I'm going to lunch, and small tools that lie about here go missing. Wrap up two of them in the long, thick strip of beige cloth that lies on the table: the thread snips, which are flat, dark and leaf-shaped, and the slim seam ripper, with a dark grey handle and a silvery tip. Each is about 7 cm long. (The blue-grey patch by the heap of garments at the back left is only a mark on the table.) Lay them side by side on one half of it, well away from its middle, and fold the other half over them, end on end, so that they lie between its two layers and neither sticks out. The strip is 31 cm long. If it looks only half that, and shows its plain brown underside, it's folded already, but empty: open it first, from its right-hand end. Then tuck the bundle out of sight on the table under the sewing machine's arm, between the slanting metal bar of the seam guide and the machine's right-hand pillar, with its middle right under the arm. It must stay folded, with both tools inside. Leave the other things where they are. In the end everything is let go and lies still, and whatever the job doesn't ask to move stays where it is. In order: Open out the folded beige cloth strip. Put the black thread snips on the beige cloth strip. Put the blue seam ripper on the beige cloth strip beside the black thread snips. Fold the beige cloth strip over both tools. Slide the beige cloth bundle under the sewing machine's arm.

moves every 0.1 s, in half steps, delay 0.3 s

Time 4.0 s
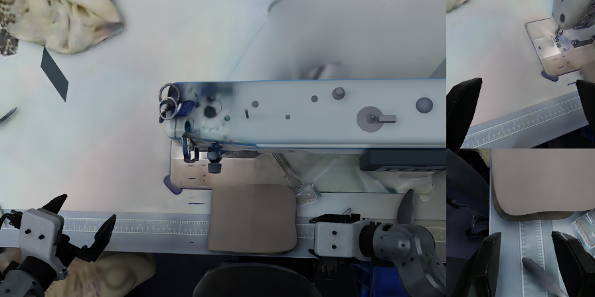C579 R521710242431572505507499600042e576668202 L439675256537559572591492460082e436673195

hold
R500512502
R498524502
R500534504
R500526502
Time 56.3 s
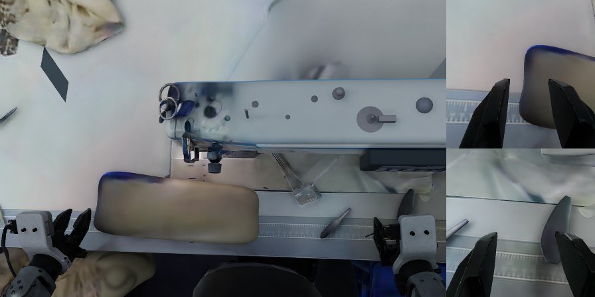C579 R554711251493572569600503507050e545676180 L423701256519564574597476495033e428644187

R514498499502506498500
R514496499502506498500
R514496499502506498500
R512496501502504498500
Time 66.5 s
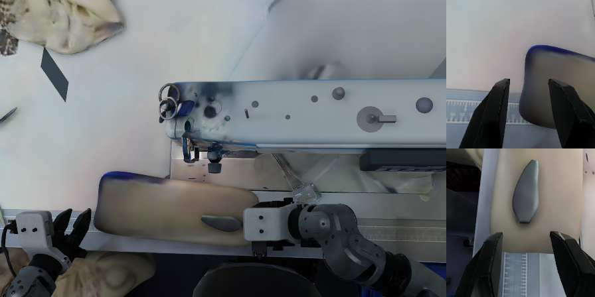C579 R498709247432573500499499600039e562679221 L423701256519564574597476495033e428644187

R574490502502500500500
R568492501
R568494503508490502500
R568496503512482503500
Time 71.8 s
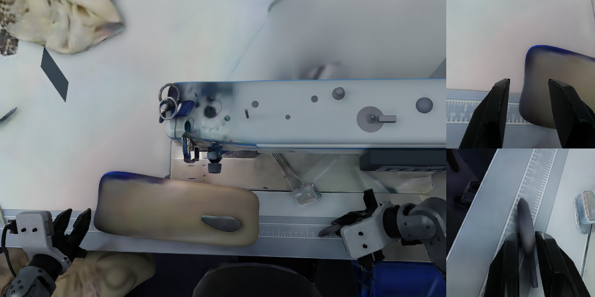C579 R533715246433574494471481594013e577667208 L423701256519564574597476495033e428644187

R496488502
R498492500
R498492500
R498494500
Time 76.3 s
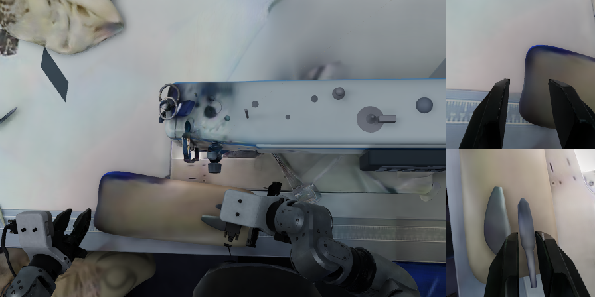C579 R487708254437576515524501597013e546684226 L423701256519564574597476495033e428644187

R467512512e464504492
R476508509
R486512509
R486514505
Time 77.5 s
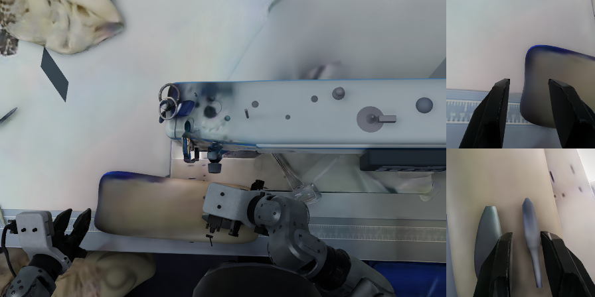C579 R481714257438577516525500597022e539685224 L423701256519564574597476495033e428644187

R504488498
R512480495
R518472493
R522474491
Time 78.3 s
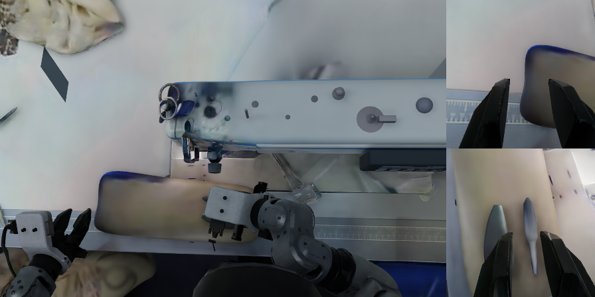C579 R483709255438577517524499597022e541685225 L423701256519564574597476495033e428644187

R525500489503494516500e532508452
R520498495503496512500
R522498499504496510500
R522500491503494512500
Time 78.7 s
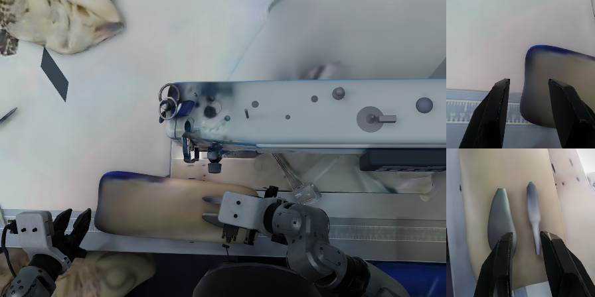C579 R488710253435574516523500597022e545685221 L423701256519564574597476495033e428644187

R527504489503494512500
R527504489505494514500
R520500493503496512500
R514508495502496508500
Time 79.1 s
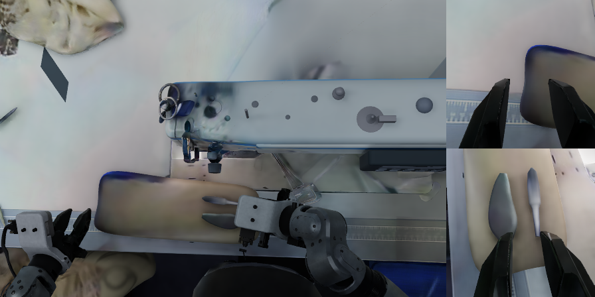C579 R492711252431570516521499598022e550685214 L423701256519564574597476495033e428644187

R510518498
R510526494498498504500
R508520496
R506514496 L502506504
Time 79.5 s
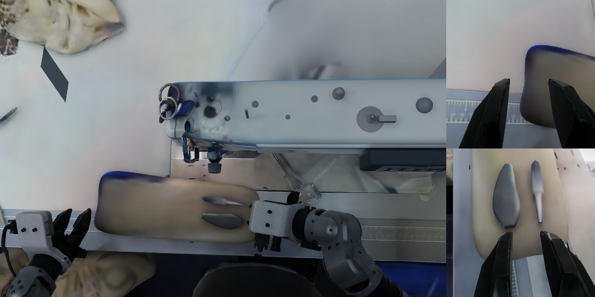C579 R495712251426566515518498598022e554685210 L423701256519564574597476495033e428644187

R504508498 L504512508
R504508496 L507516512502500500500
R504506496 L506516510
R504506496 L504514508
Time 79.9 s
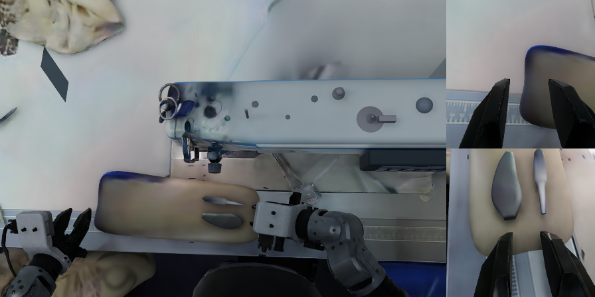C579 R496715251425565515517498598022e555684208 L423701257519564574597476495033e428644187

R504506496 L504514506500502500500
R504506496 L504512508
R504506496 L504510506502502500500
R504506496 L504510506
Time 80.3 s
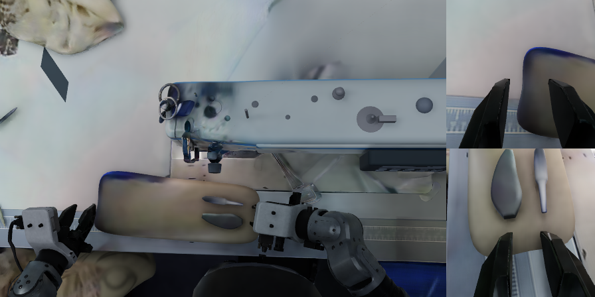C579 R496716251425565515517498598022e555684208 L424704259520563575597476495033e428647188

R504506496 L504508506
R504506496 L502508506
R504508496 L502508504
R504508496 L502508506502500502500
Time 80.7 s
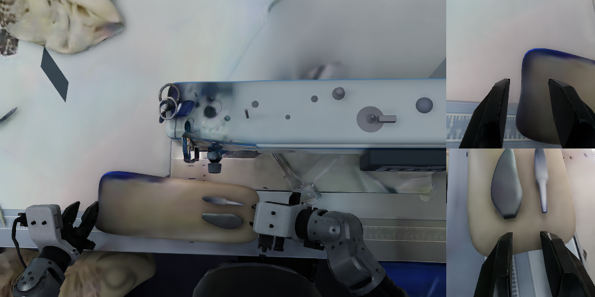C579 R496716251425565515517497598022e555684208 L425705260520562575597475494033e427649189

R504508498 L504508506
R504508498 L504506506
R504508496 L504508504
R504508496 L504508506502502500500
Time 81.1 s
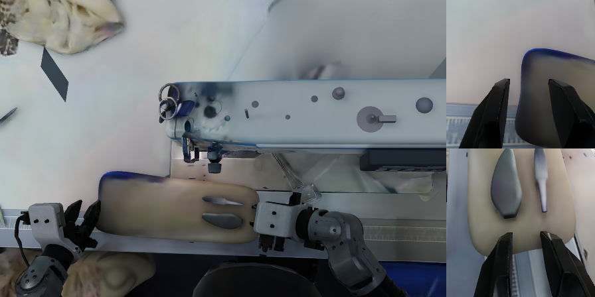C579 R496716251425564515517498598022e555684208 L426706261520562576597476494033e427650190

R504508498 L502508506
R504510496 L502506506
R504510496 L504506504
R504510496 L504504502
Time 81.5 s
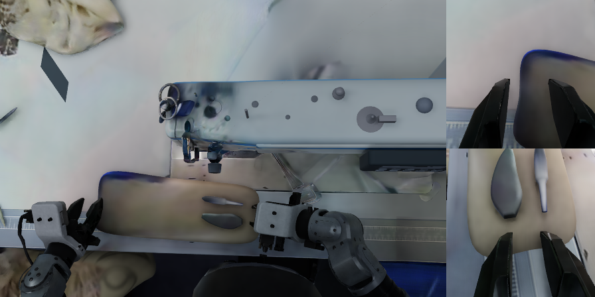C579 R496716251424564515517498598022e555684208 L426708262520561577597476494033e427651190

R504510496
R504508496
R506510496
R506510496
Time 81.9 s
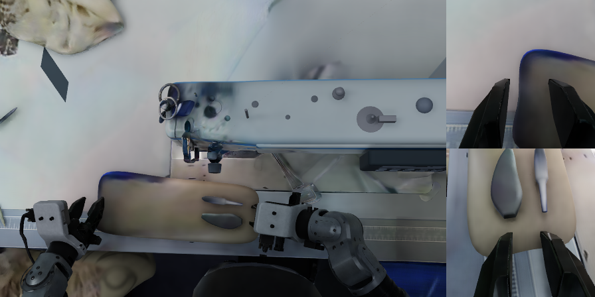C579 R496716251424563515517497598022e555684208 L426708262520561576597475494033e427652190

R506508496
R506508496
R504508496
R506510496 L500506502
R506510496 L498510504502498500500
R506508496 L498514504
R506510496 L498514500
R506508496 L498514500500498502500
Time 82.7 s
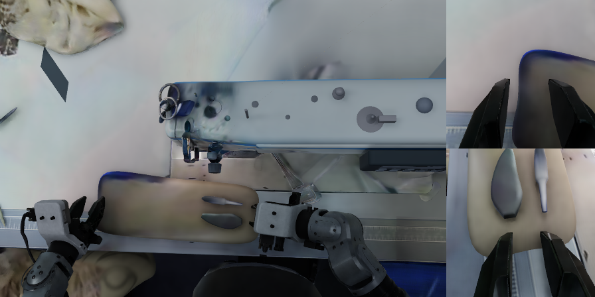C579 R496716251424563515517497598022e555684208 L426709263520561577597476493033e427653191

R506508496 L498512500
R504510496 L498510500
R506510496 L500510498
R506510496 L500508498
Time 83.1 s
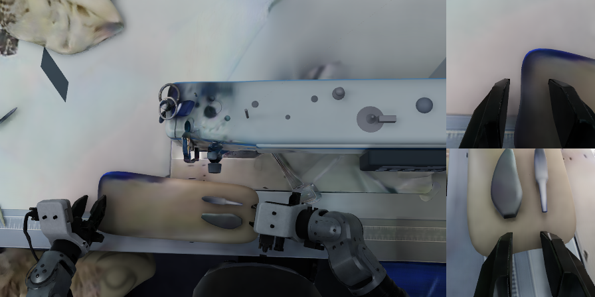C579 R496716251424563515517497598022e555684208 L426711263520560578597476494033e428655191

R506510496 L500508500
R506508496 L500508500
R506510496 L500510500
R506508496 L502508498
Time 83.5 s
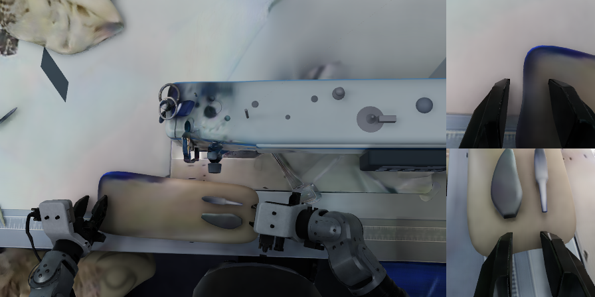C579 R496716251424563515517497599022e555684208 L426713263519560578597476495033e428657191

R506508496 L502508498
R506508496 L502508496
R506510496 L502508498
R506510496 L502508496498500498486
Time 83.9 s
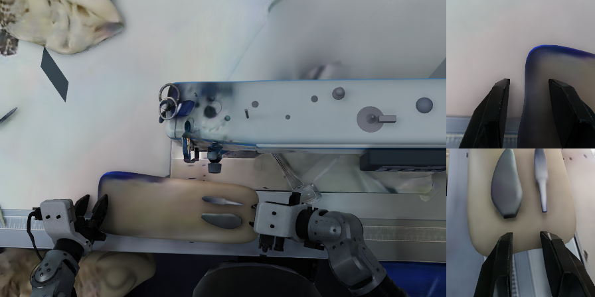C579 R496716251424563515517497599022e555684208 L426714263519560578597477495033e428658192

R506508496 L502510496496500498486
R506508496 L500512494496498500473
R506510496 L498512494496498500479
R506510496 L500512492494500500491
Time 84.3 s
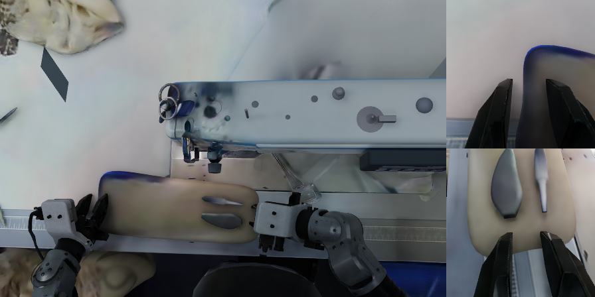C579 R496716251424563515517497598022e555684208 L427714264520559579597476494025e428658192

R506510496 L502510492496500498492
R506510496 L502510492494500498492
R506510496 L502510492
R506508496 L502510492
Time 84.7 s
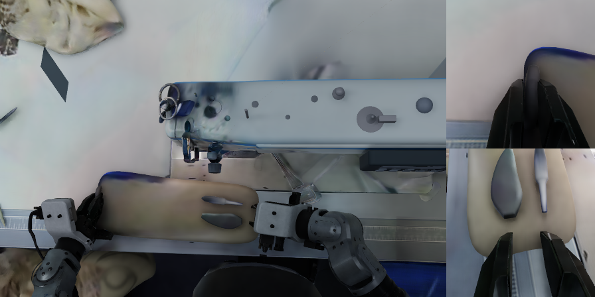C579 R496716251424563515517497598022e555684208 L426714264519559579597476494010e428659192

R506510496 L502508494
R506510496 L502506494
R506510496 L500506494
R506510496 L500506494
R506508496 L500506494
R506508496 L502506494
R506508496 L504494494498500496492
R504508496 L504482494498500494492
R504508496 L506472496498500492492
R506508496 L508464502500500492492
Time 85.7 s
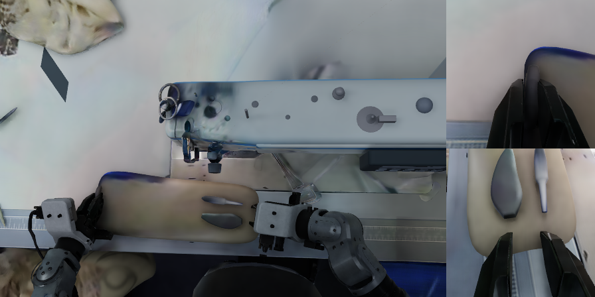C579 R496716251424563515517497598022e555684208 L426714264519559578597476494010e428658192

R504508496 L508458508504500492492
R504508496 L513454511505502488492
R506508496 L515454513507502484492
R504508496 L517454511507502482492
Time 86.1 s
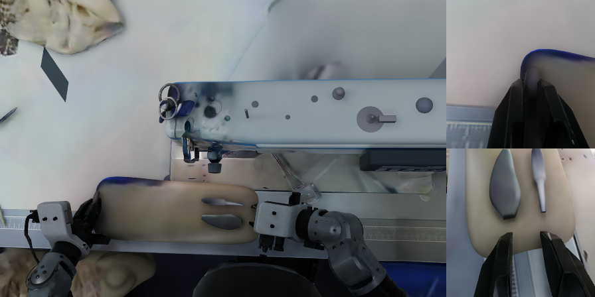C579 R496716251424563515517497598022e555684208 L426711261520562576596473497009e428654191

R504508496 L519454511507502482492
R506508496 L519456511505502484492
R504508496 L519456511505502484492
R504508496 L521456511505502484492
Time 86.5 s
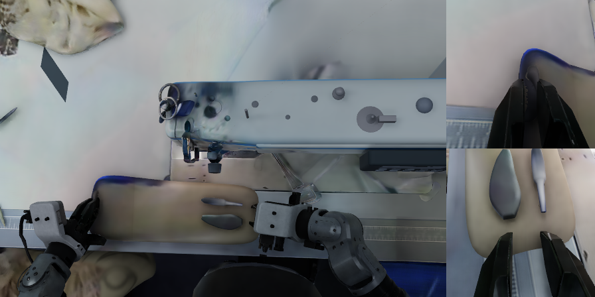C579 R496716251424563515517497598022e555684208 L428705261525560576593465497009e427650190

R506508496 L523456511507502482492
R504508496 L523456511507502482492
R504508496 L521458511507500484492
R506508496 L523458511507500484492
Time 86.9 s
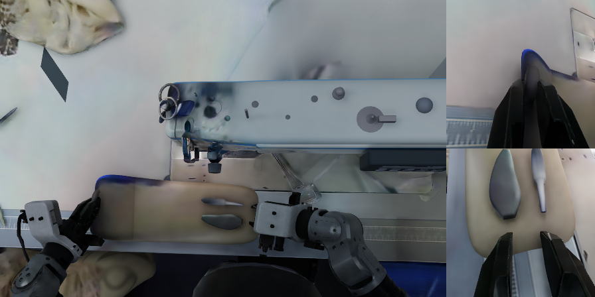C579 R496716251424563515517497598022e555684208 L430701261530558576590457497009e427647190

R504508496 L525460511507500484492
R504508496 L525460511507500482492
R504508496 L525460511507500482492e505506490
R504508496 L523460511507500484492e507510488
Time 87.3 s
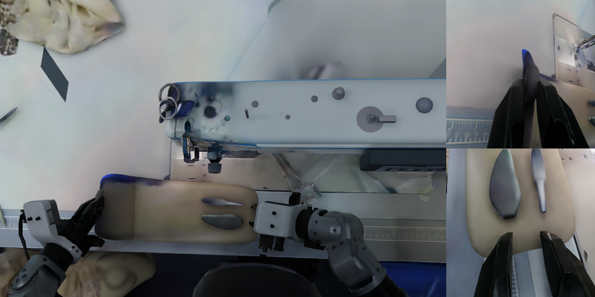C579 R496716251424563515517497598022e555684208 L434695261536555575585448497009e427645188

R504508496 L527462511507500486492
R504508496 L526466509505500486492
R504508496 L528466509505500486492
R506508496 L528466509505500486492
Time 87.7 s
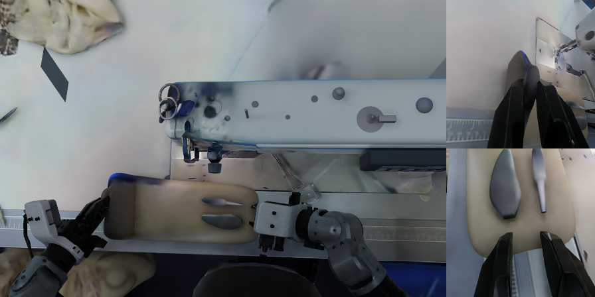C579 R496716251424563515517497598022e555684208 L438691261541551576580440497009e428645187

R504508496 L526468509507500488492e507514490
R504508496 L526470509507498488492e509520488
R506508496 L528472509507498488492
R506508496 L532474508505500488492
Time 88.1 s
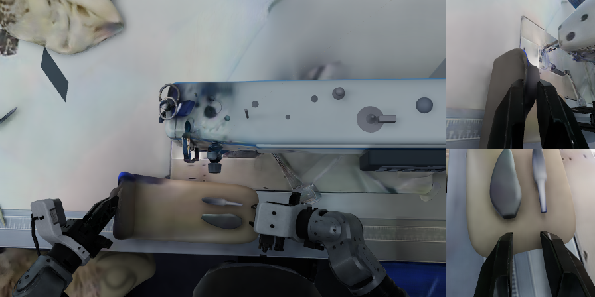C579 R496716251424563515517497598022e555684208 L442688261545548575575434497009e429645186

R504508496 L532472508505500488492
R504508496 L532472508505500488492
R504508496 L534476506505500490492e508518492
R504508496 L534480504506500494492e509520490
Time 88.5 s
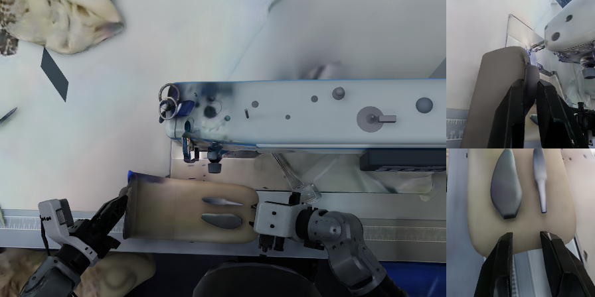C579 R496716251424563515517497598022e555684208 L447685262548544576570429497009e430648184

R504508496 L536482504506500496492
R504508496 L536484504
R504508496 L534484506506500496492
R504508496 L534486506506500496492
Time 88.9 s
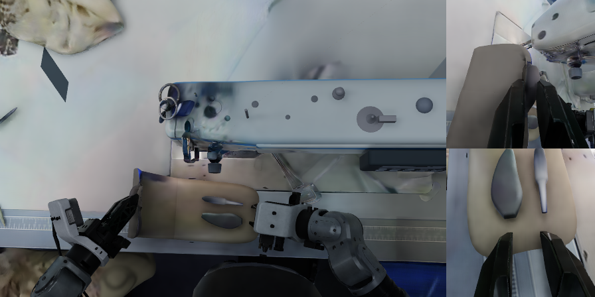C579 R496716251424563515517497598022e555684208 L452683262549542576567426497009e431650183

R504508496 L534488506506500496492
R504508496 L536488506506498496492
R504508496 L536490506506498498492
R504508496 L534490506
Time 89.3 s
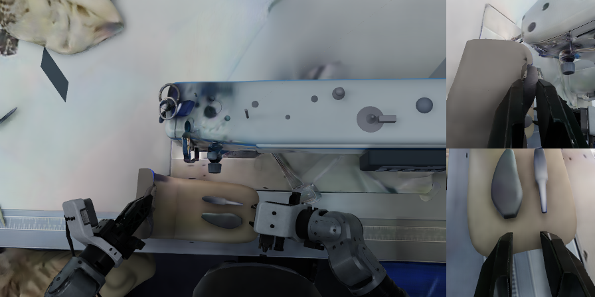C579 R496716251424563515517497598022e555684208 L459683261551542575567426497009e433651182

R504508496 L534494506
R504508496 L534496504
R504508496 L534498504
R504508496 L534500504
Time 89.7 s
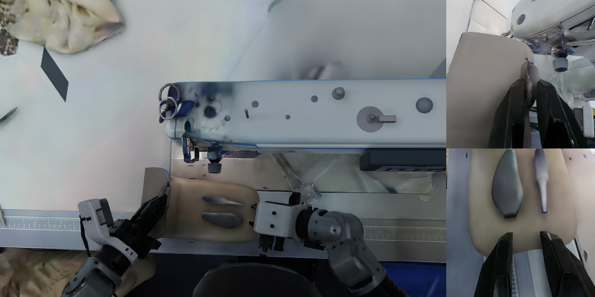C579 R496716251424563515517497598022e555684208 L465683262550541576566425497009e434654182

R504508496 L534500504
R504508496 L532502502
R504508496 L534504502
R504508496 L534506502
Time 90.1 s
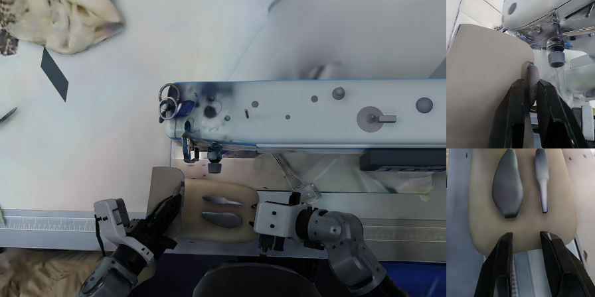C579 R496716251424563515517497598022e555684208 L470684262550541576567425497009e435658182

R504508496 L534506502
R504508496 L532506502
R504508496 L532506502
R504508496 L532508502
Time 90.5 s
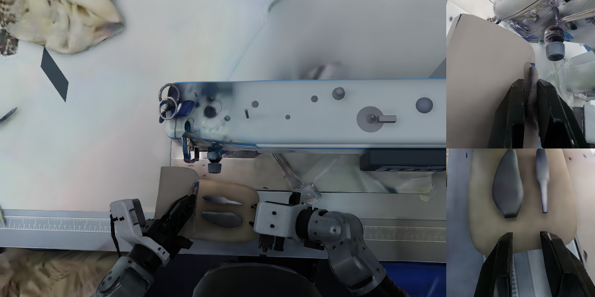C579 R496716251424563515517497598022e555684208 L475686262550541576567425497009e437662182

R504508496 L532510500
R504508496 L532512500
R504508496 L530514500
R504508496 L528518499
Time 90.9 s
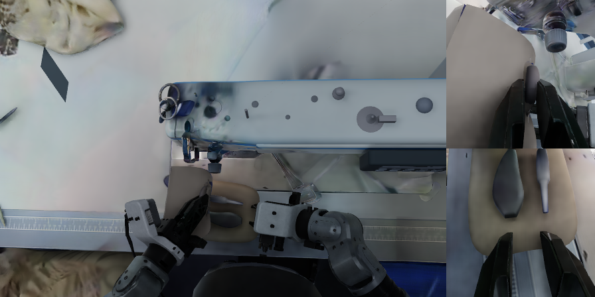C579 R496716251424563515517497598022e555684208 L479689262550540577566425496009e440667183

R504508496 L526522499
R504508496 L524524499
R504508496 L522528499
R504508496 L518528499
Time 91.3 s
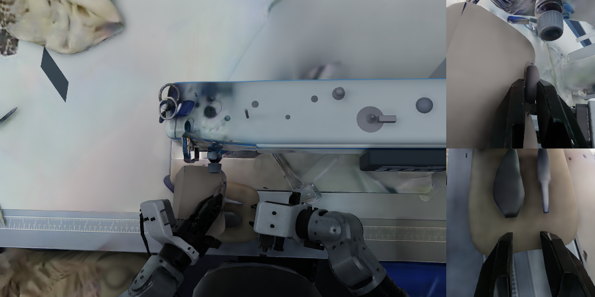C579 R496716251424563515517497598022e555684208 L486691262552538577565424494009e445672183

R516502495 L516526501e510510503
R526496495 L516526501e508510506
R534490494 L514524503498494504492
R532482498 L522516503
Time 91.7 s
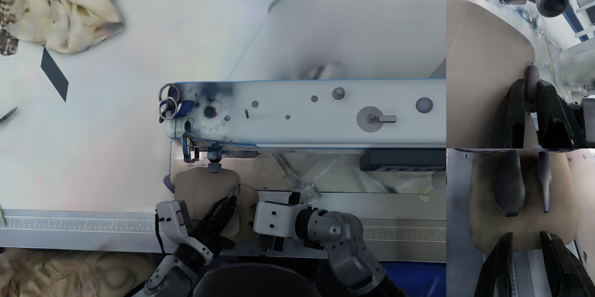C579 R496716251424563515517497598022e555684207 L491695261554538575564423493009e448675183

R524472501 L532506502504500494492
R516476503 L524502503504500496492
R516478501504496504507 L524498501506502496492
R520478497502492504507 L526494501506502496492
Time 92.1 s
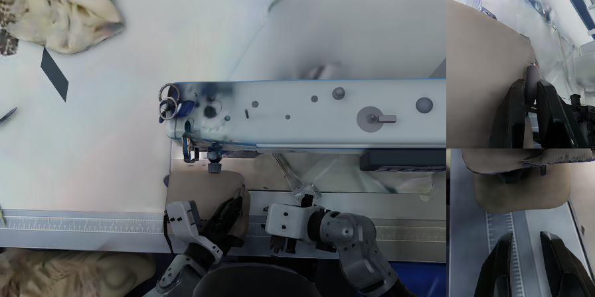C579 R502715250426566514518500598022e558683206 L493701262549542576567426497009e450676184

R524476495502490504505 L528496503504500494492
R524476495502490504500 L530496502504500494492
R524474497504490504500 L528498501
R526474497504490504500 L528498499
